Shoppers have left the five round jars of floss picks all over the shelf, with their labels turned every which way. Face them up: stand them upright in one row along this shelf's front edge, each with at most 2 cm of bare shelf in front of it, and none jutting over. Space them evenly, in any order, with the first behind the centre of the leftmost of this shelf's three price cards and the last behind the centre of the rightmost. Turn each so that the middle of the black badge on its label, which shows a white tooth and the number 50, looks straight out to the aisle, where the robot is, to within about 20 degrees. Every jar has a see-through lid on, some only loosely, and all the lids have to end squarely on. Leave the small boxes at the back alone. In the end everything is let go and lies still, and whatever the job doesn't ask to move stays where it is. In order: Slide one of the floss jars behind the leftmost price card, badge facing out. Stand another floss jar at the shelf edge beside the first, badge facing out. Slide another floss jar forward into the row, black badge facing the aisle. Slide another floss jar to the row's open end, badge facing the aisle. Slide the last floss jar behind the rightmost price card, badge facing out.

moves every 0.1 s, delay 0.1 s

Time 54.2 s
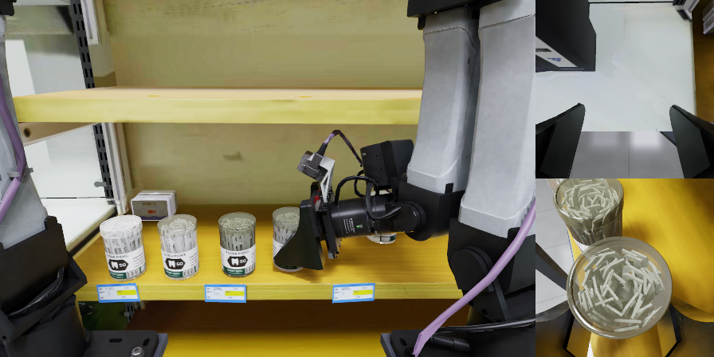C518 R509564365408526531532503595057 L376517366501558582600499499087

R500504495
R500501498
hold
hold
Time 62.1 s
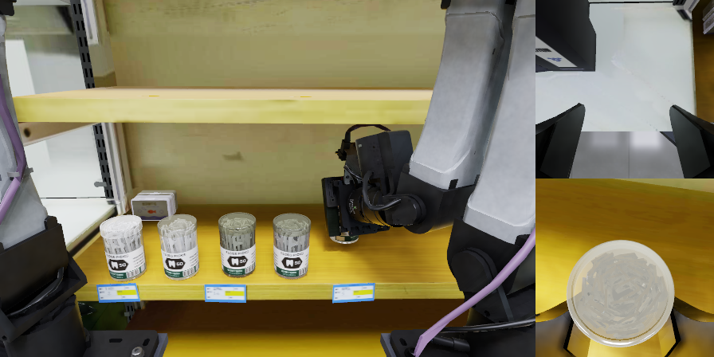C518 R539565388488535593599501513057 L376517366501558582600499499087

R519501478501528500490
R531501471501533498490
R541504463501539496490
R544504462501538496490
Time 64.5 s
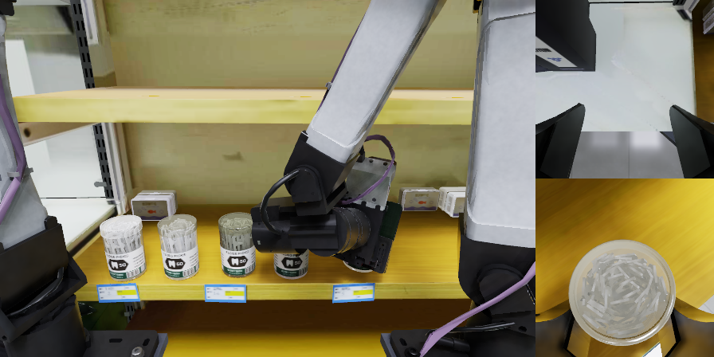C518 R544566367556534576578508438057 L376517366501558582600499499087

R512501493496501494490
R509500496498500496490
R505500498
R504500498
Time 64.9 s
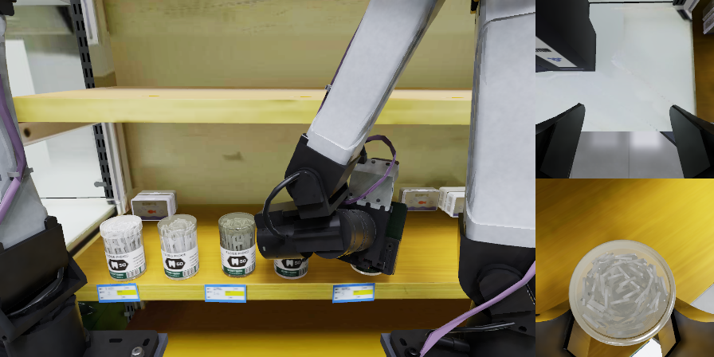C518 R546566365558534574578504438057 L376517366501558582600499499087

R502500499
hold
hold
hold
hold
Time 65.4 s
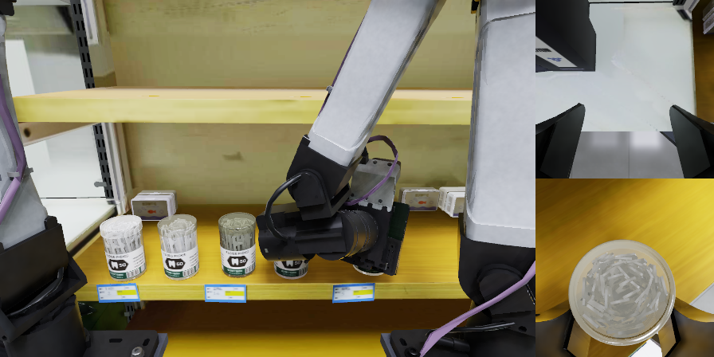C518 R547566365558533575578503438057 L376517366501558582600499499087

hold
hold
hold
R497501500499499501532
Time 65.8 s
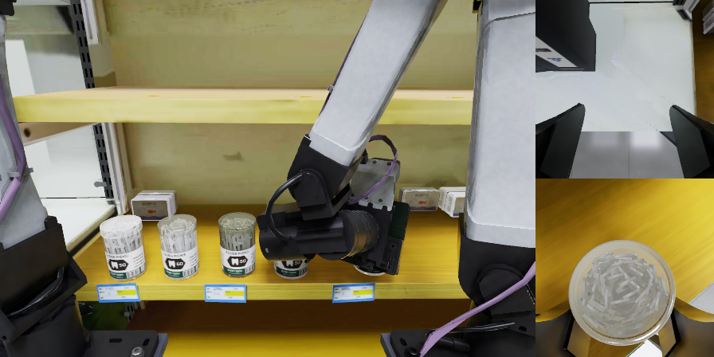C518 R547566365558533575579502438057 L376517366501558582600499499087

R496501499498498501532
R489500501495491502523
R479496506494484504500
R476492508494478507500
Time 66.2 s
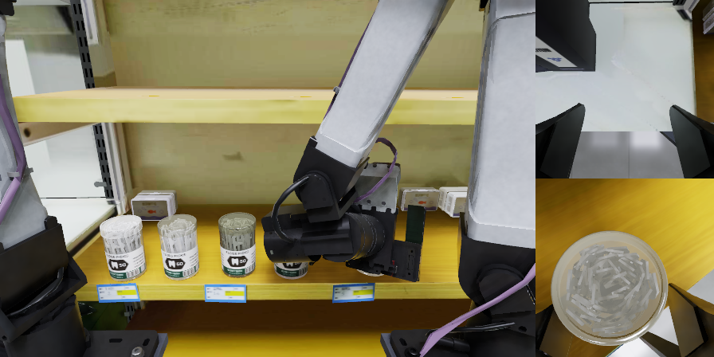C518 R549568362555540574582492443087 L376517366501558582600499499087

R474490510494475507500
R475490511495472507500
R475489512495470506500
R477489513497469507500
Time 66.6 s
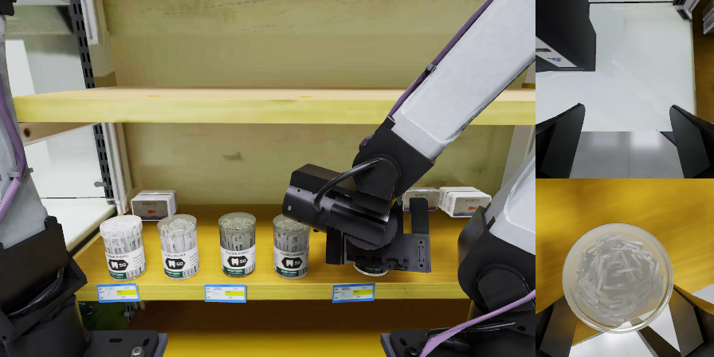C518 R547568361535551579593490465087 L376517366501558582600499499087

R476488514500469507500
R477489515502472508500
R477489515503474508500
R484488515505485509500
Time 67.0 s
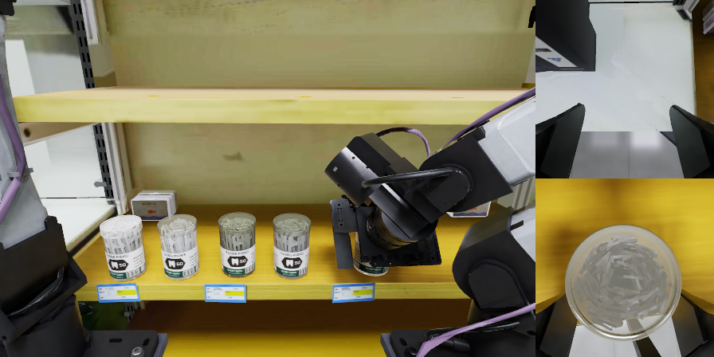C518 R546568362509557581600494494087 L376517366501558582600499499087

R492487515507495509500
R492486513508499508500
R492486512508501508500
R491486512507501507500
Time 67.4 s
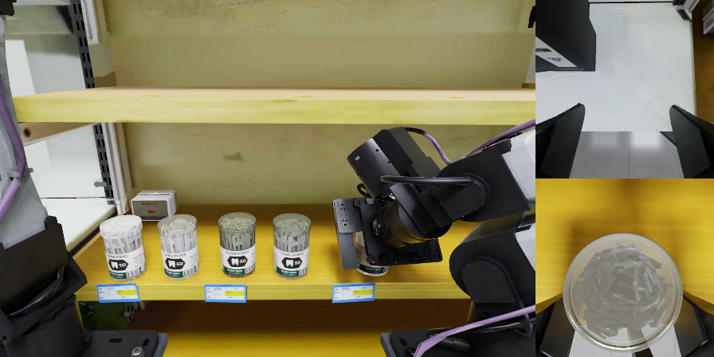C518 R546568363503557582600496500087 L376517366501558582600499499087

R491486512507502507500
R491486512507502507500
R492486512507502507500
R492486511507502507500
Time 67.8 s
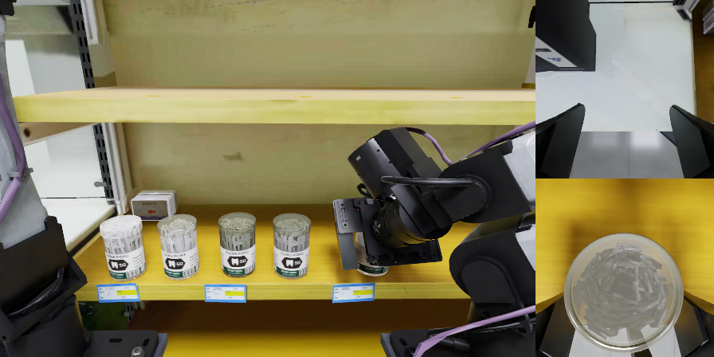C518 R546568363502557582600496500087 L376517366501558582600499499087

R493486511506502507500
R493488510506502506500
R495489508505502505500
R495491506504501504500
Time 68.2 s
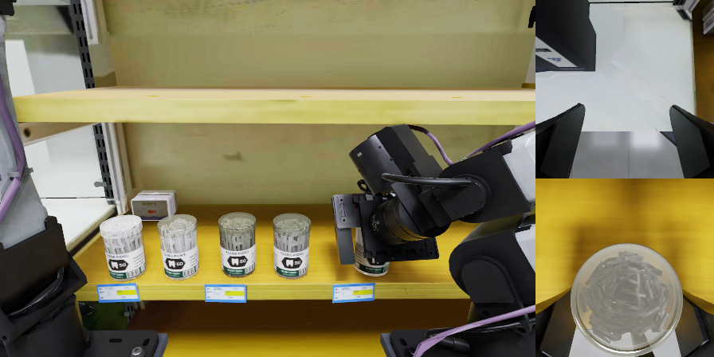C518 R545567365501554584600500499087 L376517366501558582600499499087

R497494503502501502500
R498495502
R499496502
R500496502
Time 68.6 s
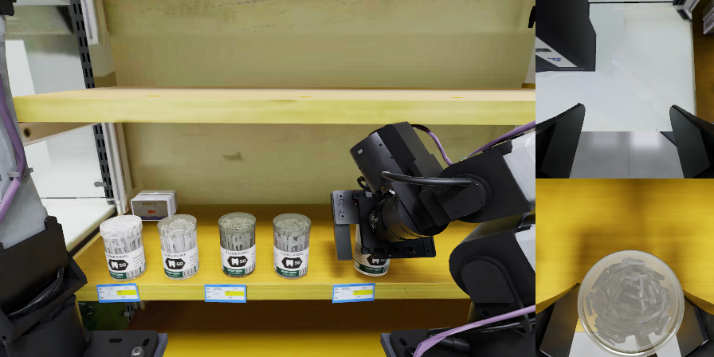C518 R545566365500553585600501499087 L376517366501558582600499499087

R500496502
R500496502
R501497502
R501498501
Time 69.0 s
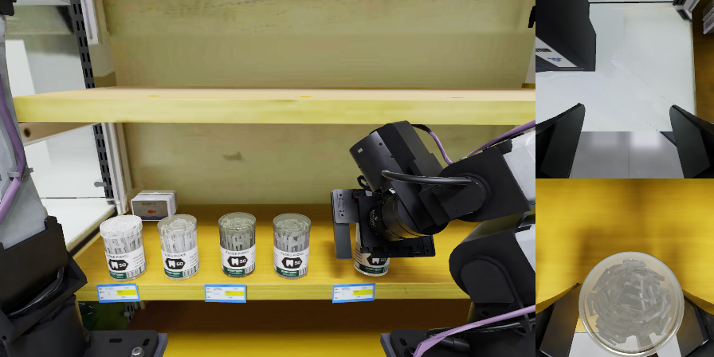C518 R544565365500553585600502498087 L376517366501558582600499499087

hold
hold
hold
hold
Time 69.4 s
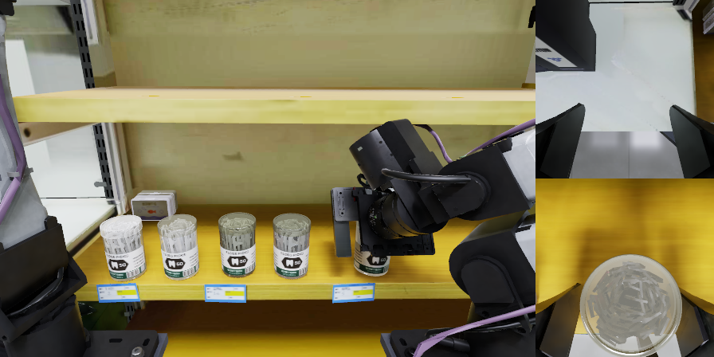C518 R544565365501552585600502498087 L376517366501558582600499499087

hold
R500501500500500500460
R500501500500500500460
R501500499499500499473
R503500497498499498488
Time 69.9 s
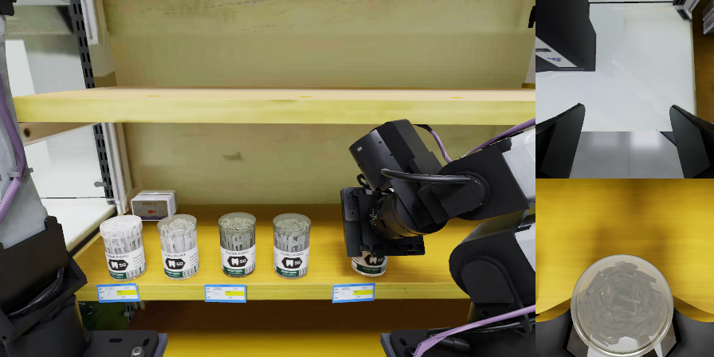C518 R545565365501553585600502498057 L376517366501558582600499499087

R500496498499502499488
R497492499501504501488
R482489502505505505490
R470490503507505509490
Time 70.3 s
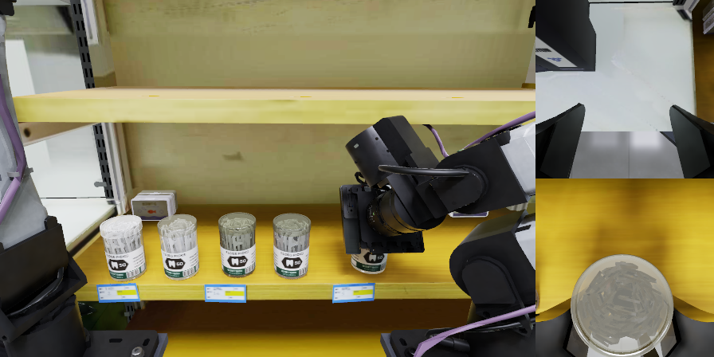C518 R543563365502552585600502496057 L376517366501558582600499499087

R473500498503501504490
R481504497500498500490
R491501499
R496502498
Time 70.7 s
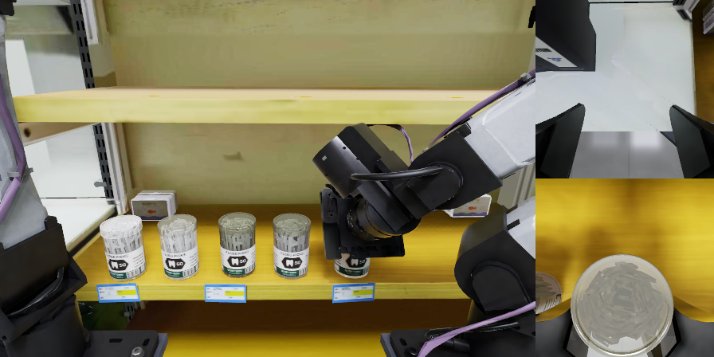C518 R536565364501553585600500498057 L376517366501558582600499499087

R498502498
R498502498
R498502498
R498502498
R499501498
R500502499
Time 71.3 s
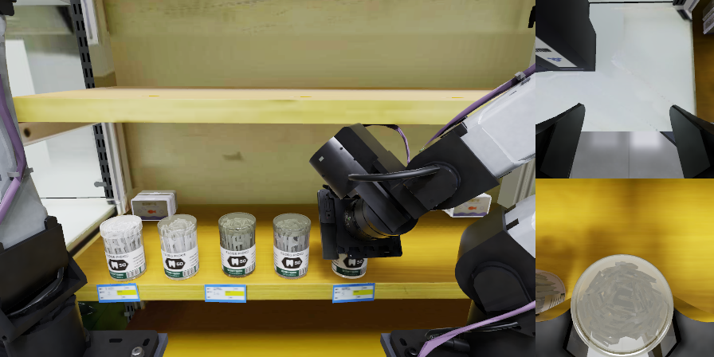C518 R536565364501553585600500499057 L376517366501558582600499499087

R501502499
R501502499
R501502499
R501502499
R501502499
R504503497500501499520
R507503494500502498520
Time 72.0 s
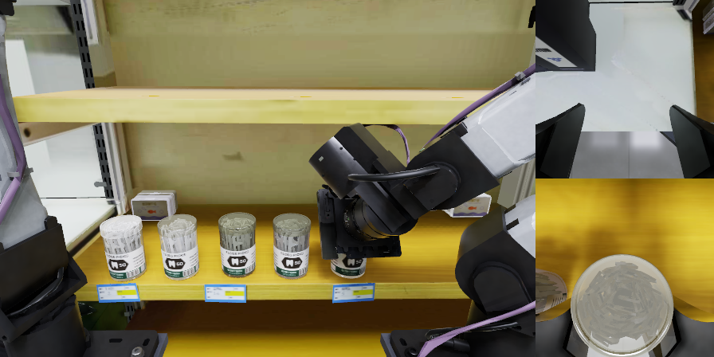C518 R535565364500553585600501499059 L376517366501558582600499499087

R516503483501504496516
R526503471502507493500
R526499464503505492500
R526496464504503490500
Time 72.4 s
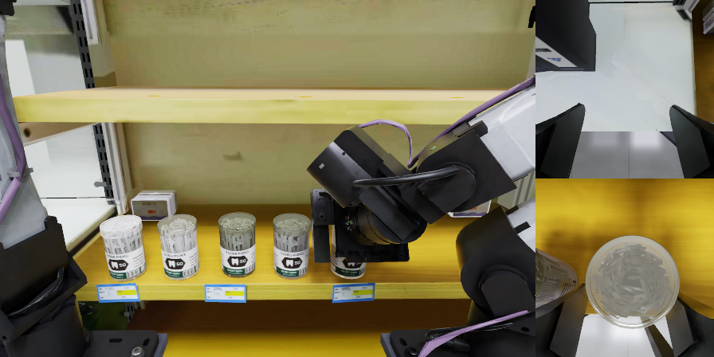C518 R534564359497550586600505501076 L376517366501558582600499499087

R519479472505502491500
R512464479505503493500
R508451485502505493500
R509446487500507491500
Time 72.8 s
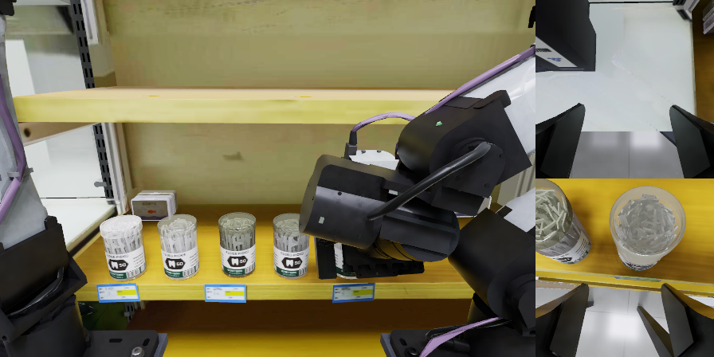C518 R531559347492549587600504507076 L376517366501558582600499499087

R510447491498508491500
R510453492496508490500
R510466497497506491500
R506475499498504493500
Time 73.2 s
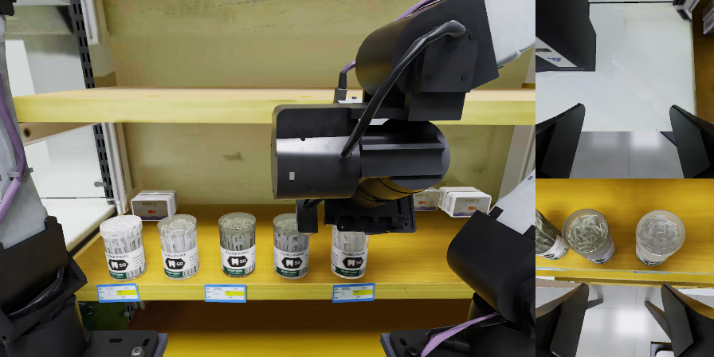C518 R525543344495551586600508501076 L376517366501558582600499499087

R510486500499502492500
R513493500499501491500
R516496501499501490500
R516497501499501490500
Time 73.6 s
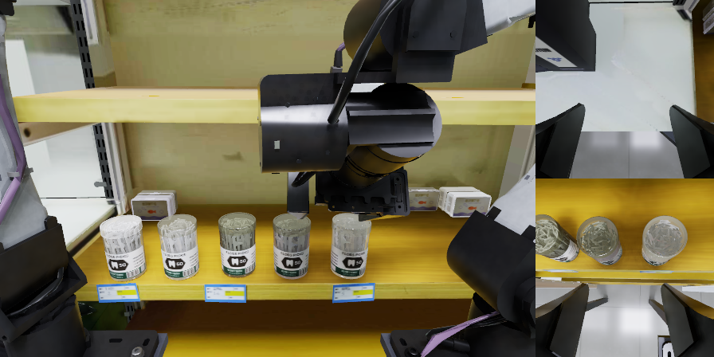C518 R523539344495552586600509500076 L376517366501558582600499499087

R515497500499501491500
R515497500499501491500
R514497501499501491500
R512498501499501492500
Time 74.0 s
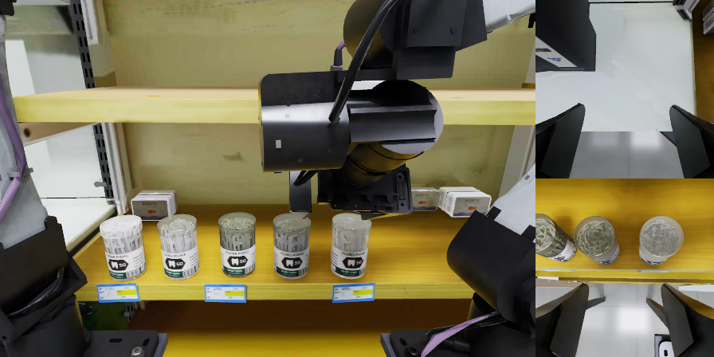C518 R524538344497552585600507500076 L376517366501558582600499499087

R510499500500500494500
R508500501500500495500
R505500501
R502500501
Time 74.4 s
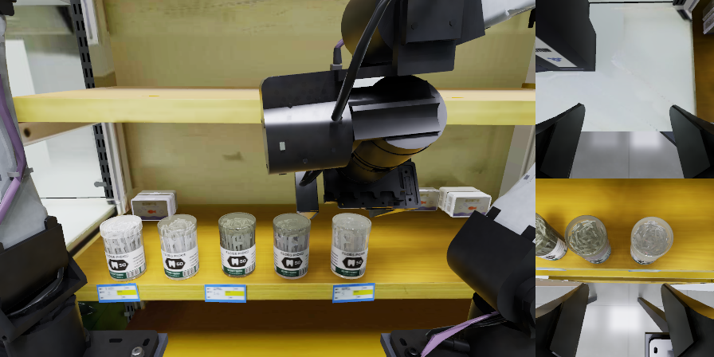C518 R526538344500553585600502499076 L376517366501558582600499499087

hold
hold
hold
hold
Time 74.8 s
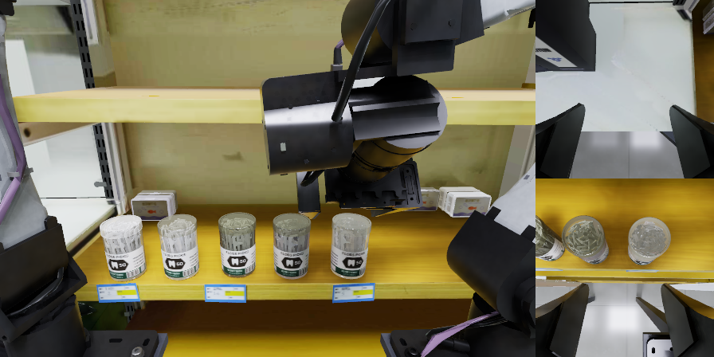C518 R527538344500553585600501499076 L376517366501558582600499499087

hold
hold
hold
hold
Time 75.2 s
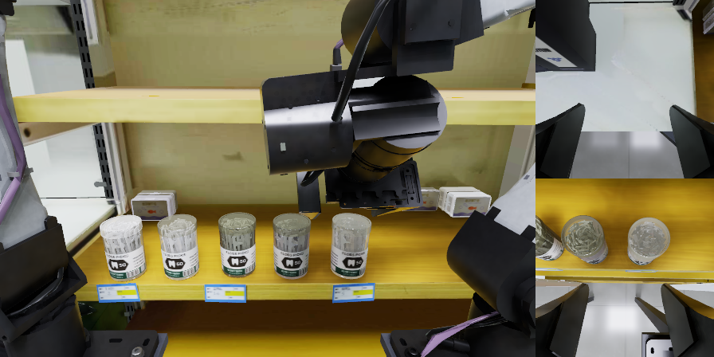C518 R527538344500553585600500499076 L376517366501558582600499499087

hold
hold
hold
hold
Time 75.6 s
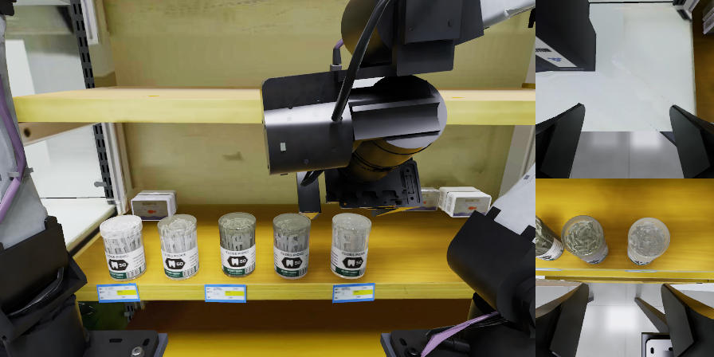C518 R527538344500553585600500499076 L376517366501558582600499499087

hold
hold
hold
hold
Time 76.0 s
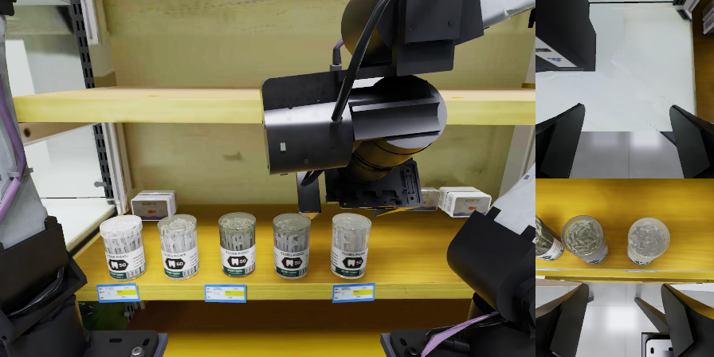C518 R527538344500553585600500499076 L376517366501558582600499499087

done
